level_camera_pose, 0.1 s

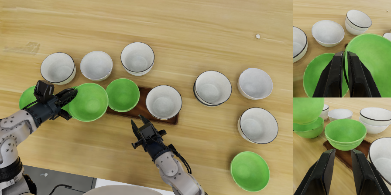R -28 598 132, -50 33 80, 85 0 53, 23. L -206 547 204, 52 49 70, 85 -25 -45, 5. Camera 693, 0 95 32, 100 0 0
R493649283450533580585500553023 L448637301552549570585475455005

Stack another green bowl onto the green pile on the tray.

R493649283450533580585500553024 L458637306551551569586475454000
